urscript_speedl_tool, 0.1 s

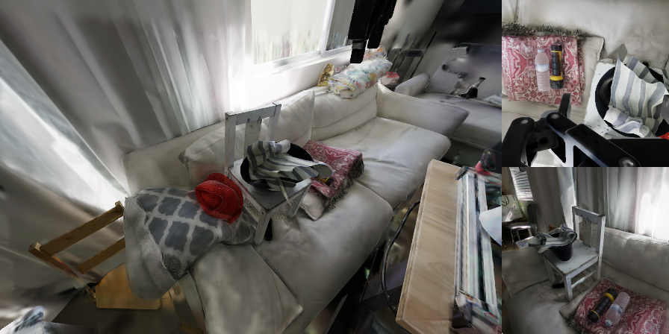R 237 83 422, 14 99 5, -68 14 -72, 85. Camera 757, -4 68 73, 100 6 0

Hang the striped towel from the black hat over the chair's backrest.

speedl(in_tool([0.000, 0.189, 0.168, 0.02, -0.16, 0.49]), a=5)
rq_move(0)
